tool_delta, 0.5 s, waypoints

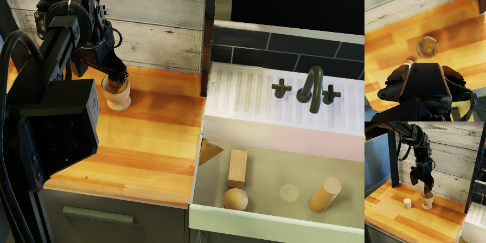R -125 559 402, -2 100 8, 89 5 -44, 55. Camera 764, 0 87 50, 100 0 0

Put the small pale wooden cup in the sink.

R480459535498496504501
